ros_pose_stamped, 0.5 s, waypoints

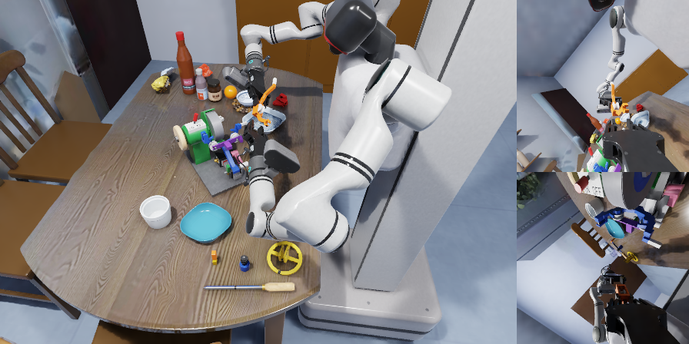R 279 -76 274, -22 96 -16, -68 -26 -69, 24. L 277 6 247, 21 -98 5, -71 -19 -68, 31. Camera 158 725 807, 11 -70 -71, -99 -15 -1
right_pose: {position: {x: 0.2791, y: -0.0759, z: 0.2743}, orientation: {x: -0.729, y: 0.218, z: 0.318, w: 0.566}}
right_gripper: {position: 0.0236}
left_pose: {position: {x: 0.2772, y: 0.0065, z: 0.2471}, orientation: {x: 0.339, y: -0.600, z: 0.691, w: 0.217}}
left_gripper: {position: 0.0311}

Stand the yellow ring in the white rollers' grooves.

right_pose: {position: {x: 0.2416, y: -0.1158, z: 0.3228}, orientation: {x: -0.685, y: 0.181, z: 0.375, w: 0.598}}
right_gripper: {position: 0.0000}
left_pose: {position: {x: 0.2627, y: 0.0049, z: 0.2490}, orientation: {x: 0.441, y: -0.687, z: 0.543, w: 0.196}}
left_gripper: {position: 0.0305}
